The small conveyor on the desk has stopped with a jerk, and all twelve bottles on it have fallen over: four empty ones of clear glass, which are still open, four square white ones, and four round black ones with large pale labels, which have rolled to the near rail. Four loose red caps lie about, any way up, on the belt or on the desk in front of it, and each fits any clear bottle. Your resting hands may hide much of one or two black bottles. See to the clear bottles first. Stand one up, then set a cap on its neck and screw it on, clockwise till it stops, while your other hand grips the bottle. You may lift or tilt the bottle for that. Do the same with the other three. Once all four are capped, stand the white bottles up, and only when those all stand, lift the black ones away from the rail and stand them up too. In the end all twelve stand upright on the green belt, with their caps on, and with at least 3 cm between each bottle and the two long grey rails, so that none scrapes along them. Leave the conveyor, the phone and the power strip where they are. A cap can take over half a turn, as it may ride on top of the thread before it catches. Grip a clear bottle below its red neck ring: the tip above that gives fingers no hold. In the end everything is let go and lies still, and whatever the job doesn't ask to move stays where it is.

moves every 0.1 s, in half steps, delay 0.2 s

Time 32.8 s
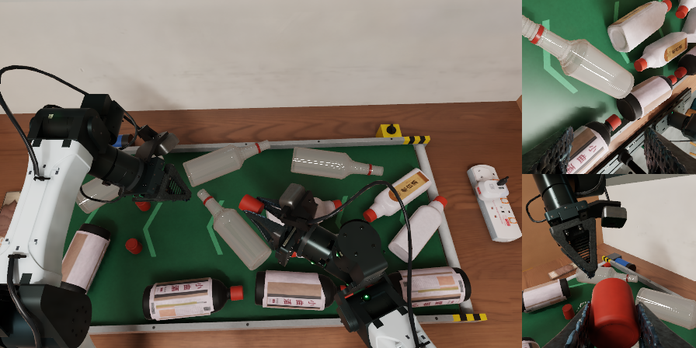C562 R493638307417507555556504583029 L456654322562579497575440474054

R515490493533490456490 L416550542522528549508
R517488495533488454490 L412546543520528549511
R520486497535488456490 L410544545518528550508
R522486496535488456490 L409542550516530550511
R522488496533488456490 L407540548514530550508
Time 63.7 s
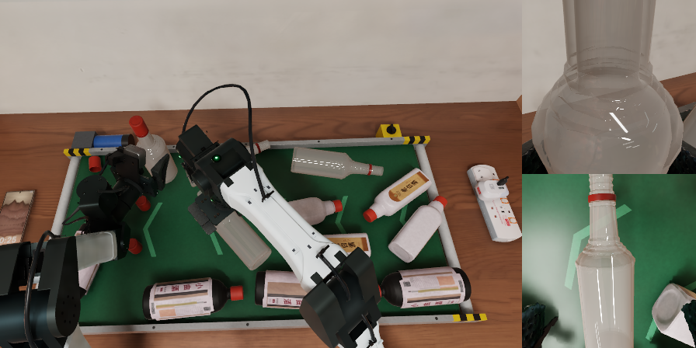C562 R476674323492599513574497567095 L432675361539510592592503461066

R502504498 L509530480491502495490
R502504498 L509530480491502495490
R502504498 L508528485491502497490
R502504498 L506518489494502499490
L505508495
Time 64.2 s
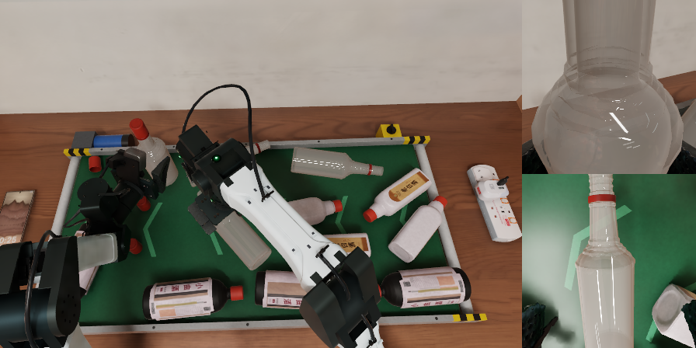C562 R476675323493599513574497567095 L432677360539511591592502461066

L503508495
L501508496
L499508496
L499508496
L501508496
L501508496
L501508496
L499508496
L499508496
L501506496
L502506498
L502506498
L500506498498500498529
L500506498498500498529
L500504500498502500523
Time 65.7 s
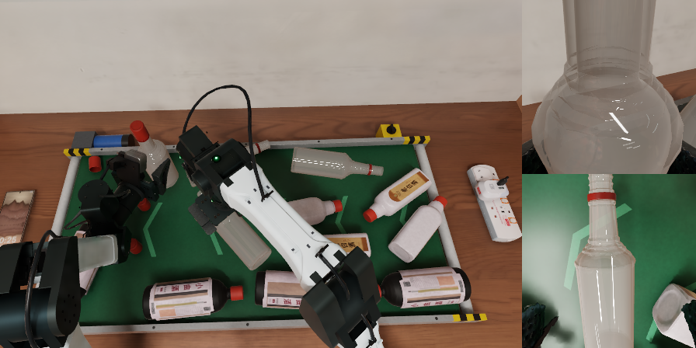C562 R476675323493599513574497567095 L432678359539512591592501461068

L499482508506502501500
L502480510506502501500
L502480510506502501500
R501510494493498495500 L490466491506500501500
R500522486488498492500 L479452471
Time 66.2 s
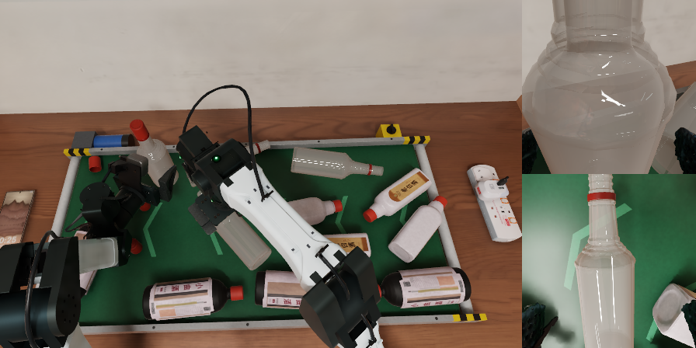C562 R476675323493599513574497567095 L433681358539515591592499461093

R496522490488498492500 L473440448
R491512495491500493500 L466442429
R488498498495500497500 L470458430
R488496498496500499500 L474468427488494498500
R489496494493500497500 L475474421475488496500
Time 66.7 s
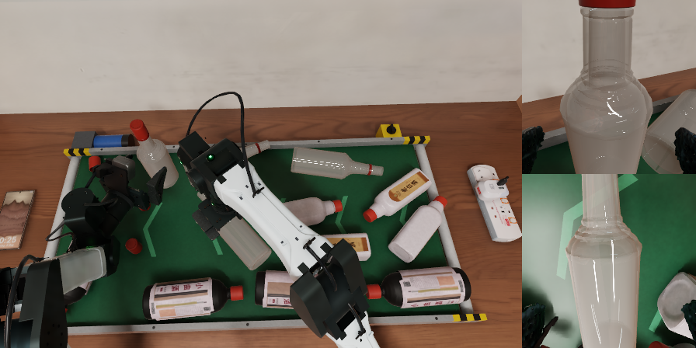C562 R478681320502600502574497567095 L429671350539513591592500461093

R487496496496498499500 L480470440484488499500
R487506494493498497500 L485472456486486500500
R490514491491498495500 L487504462471480499500
R489528494 L484510464465476498500
R488538498 L481496473469472499500
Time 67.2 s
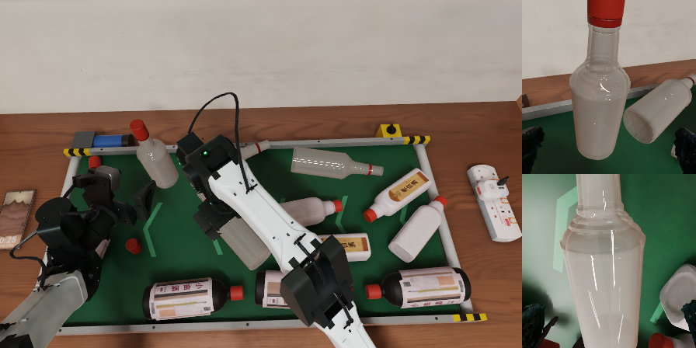C562 R479684318508600495575498566095 L427667338536527589593490466093

R491544493 L483486483472472501500
R492538491 L484478488472470501500
R493522493505498505500 L482478491472470501500
R489506496508498509500 L480482489472468501500
R488480498508498511500 L480486489472468501500
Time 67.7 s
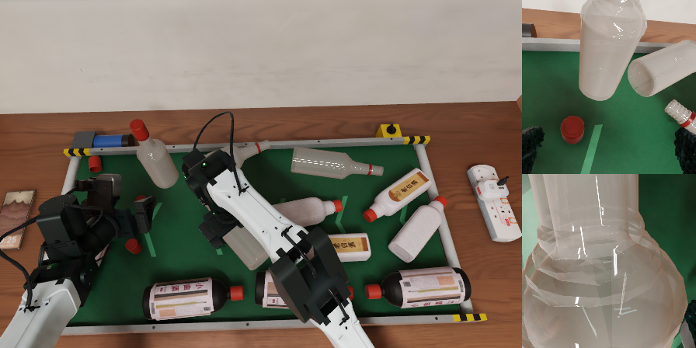C562 R480699317512599489575498566095 L426673329525554580597479484093

R486472498508498509500 L482486487472468501500
R486472498505498507500 L484486488472468501493
R486472500505498507500 L484492488470468501493
R486472500505498507500 L484500488468468501493
R486472500507498507500 L484508487464470502500
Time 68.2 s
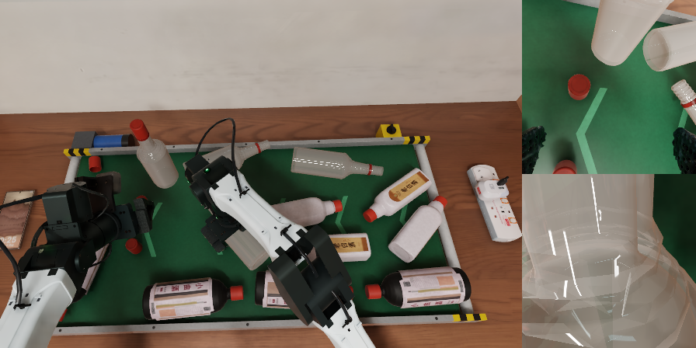C562 R481702317511599490575498566095 L426673323515574566597476505089

R486472500507498507500 L481510485464470502494
R488472500505498505500 L482508487466470502500
R488476500505498505500 L482510487466470502495
R490486502 L484512487464470504500
R494492501 L480516487464470504495
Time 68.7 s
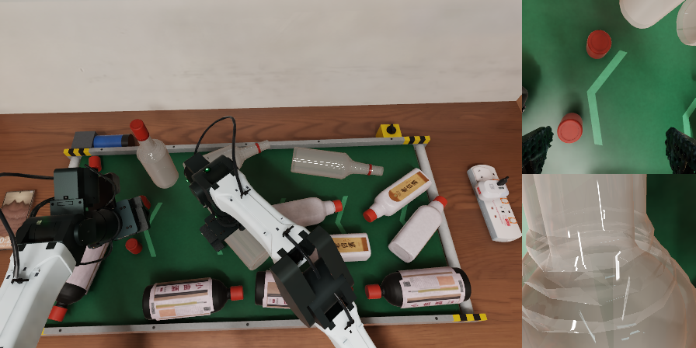C562 R480700317510599492575498566095 L425675317507590543594479527080

R496496501 L476516488466470504500
L477512496478476504500
L477510498483480505500
L479510495481482505500
L477512496479484506500
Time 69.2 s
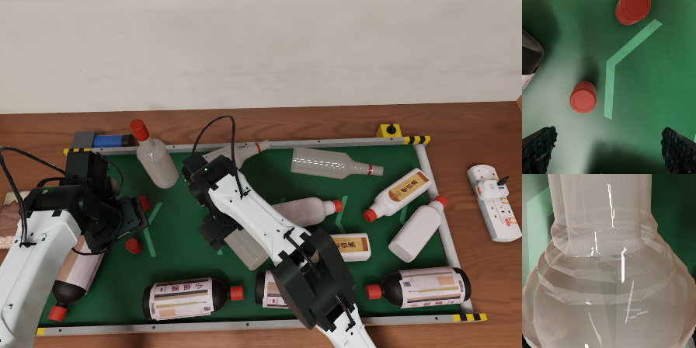C562 R479698317509599493575498567095 L424679312504598521589487545075

L475512498483486505500
L475512496485486505500
L473510496485486505500
L475512496483486505500
L478510500489488506500
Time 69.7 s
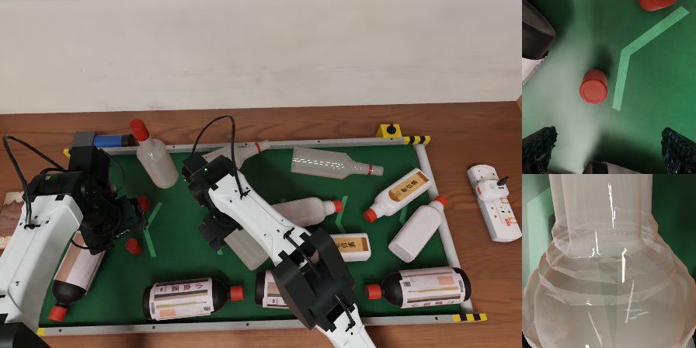C562 R479698317509599493574498567095 L422680310503600508585493552075

L482506501493492505500
L482502501497494507500
L482502503497494507500
L482504501497494507500
L482504501497496507500
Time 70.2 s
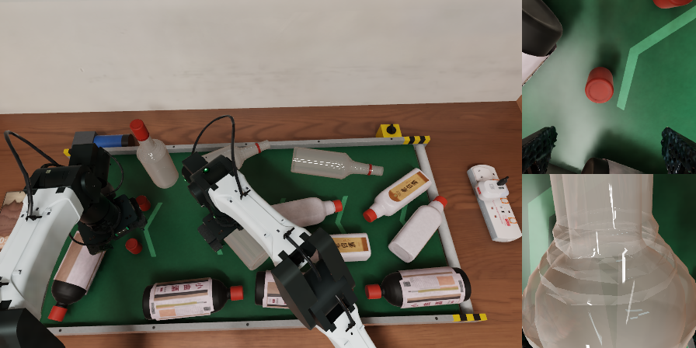C562 R479698317509599493574498567095 L421681310503600504583495555075

L486504502497496505500
L492502501
L496500501
hold
hold
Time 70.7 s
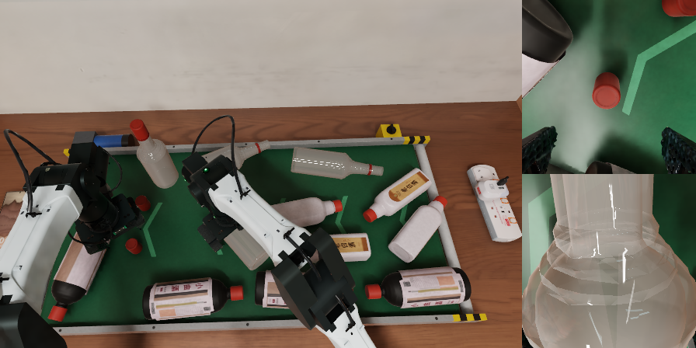C562 R479698317509599493574498567095 L419682310501600503582498557075

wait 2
L500520500
L500540500
L499558496
L501572482494500499500
L501558480491500497500
L502550477491500497500
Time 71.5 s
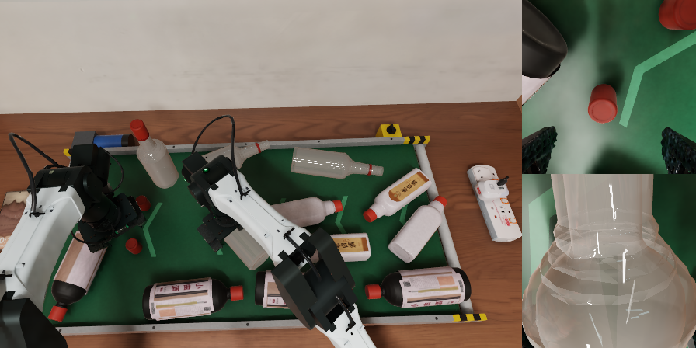C562 R479698317508599493574498567095 L419685312500600506582497557075

L501548484494500499500
L503550481494500499500
L505544479492500499500
L505538479494502499500
L505536483494502499500
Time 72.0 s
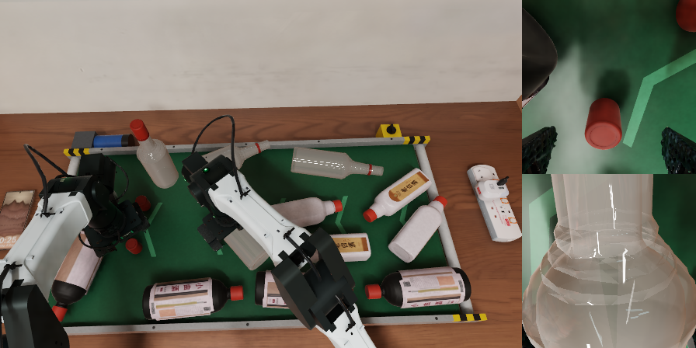C562 R479698317508599493574498567095 L418693312500600505582497557075

L507536481494502499500
L507536481494502499500
L509536480494502499500
L509532480494502499500
L509526480492502499500
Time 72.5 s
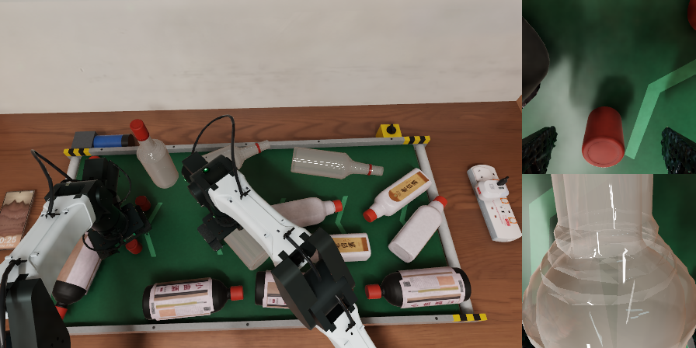C562 R479698317508599493574498567095 L418697312500600505582497558075

L509522480492502499500
L509520482494502499500
L507518483494502499500
L507516483494502499500
L506514487
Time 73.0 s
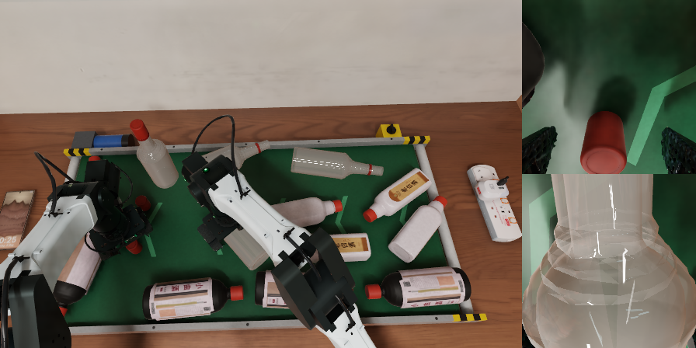C562 R479698317508599493574498567095 L418698312500600504582497558075

L505510491
L503506495
L504502497
hold
hold
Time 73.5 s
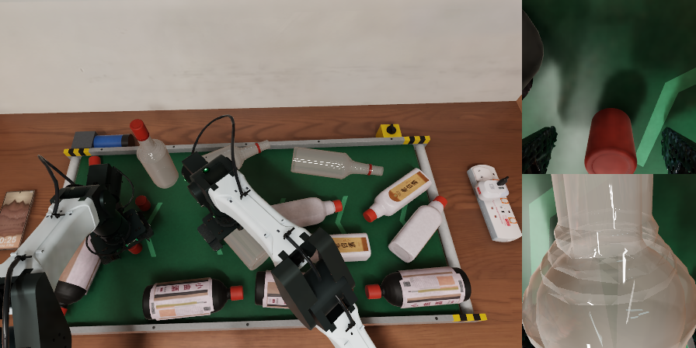C562 R479698317508599493574498567095 L418700310500600502582499558075

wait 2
R502500500500500500460 L500500500502500500460
R502500500500500500460 L500500500502500500460
R502500500500500500460 L500498500500500500460
R502500500500500498460 L500496502502500500464
R504500499500500498460 L500496502502500500473
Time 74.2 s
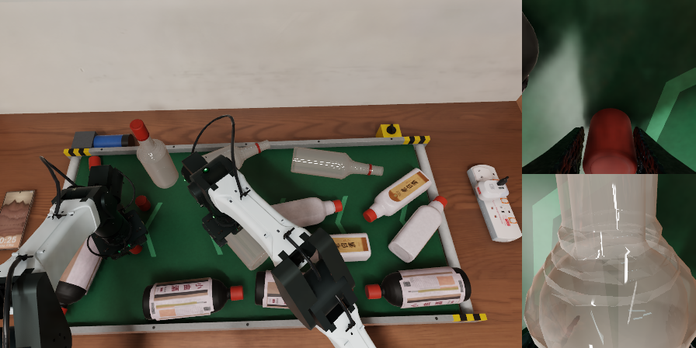C562 R479698317508599493575499567065 L419701309501600502582499557032

R502500502500500498460 L500496502502500500473
L500496502502500500473
R502468500 L496464503
R502438500 L494434501
R492416512508500509490 L509398503509494494490
R484412523515498520490 L523372516525488492490
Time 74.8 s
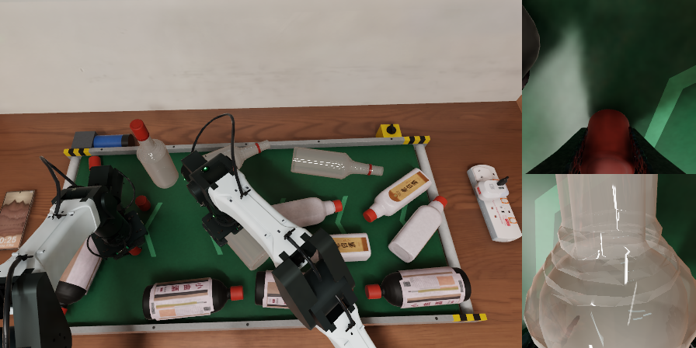C562 R479695317509599492574499567065 L419700308501600498582500558028

R478428526521494527490 L536380508532476487490
R474428529526492534490 L542400499533466480490
R472424525529488540490 L551422487531462477490
R478430516527486538490 L554438473524460474490
R480442513527486538490 L557452464520458472490
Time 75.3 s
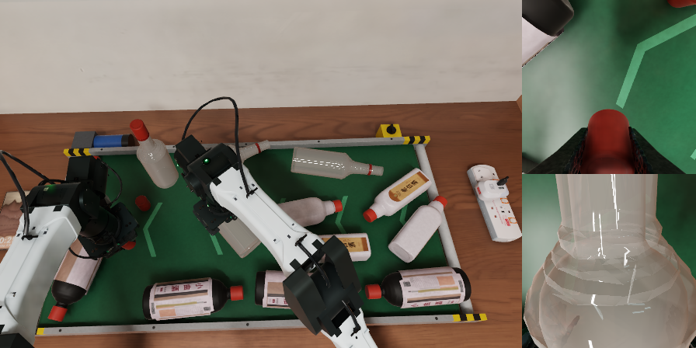C562 R473684322495600506573500568065 L423681306505599512574488566028

R484452515524486536490 L553454467522458472490
R488456512524486536490 L551456467521458470490
R488454514524486536490 L549456467521458470490
R488450512527486538490 L547460468521458470490
R486446511527486538490 L543462466521456470490
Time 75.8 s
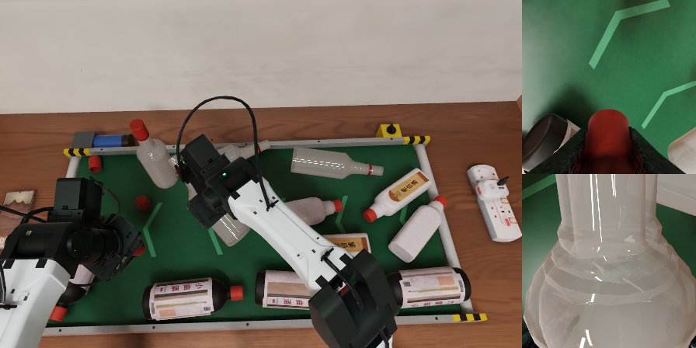C562 R466678327469592524568504573065 L432671299514594531554467578028

R487444508527486538490 L539464465519456470490
R487444506529486538490 L537466465519456468490
R489444506529486540490 L531468466517458469490
R490444504529486538490 L525470467517456469490
R492444503529486538490 L517472471515458471490
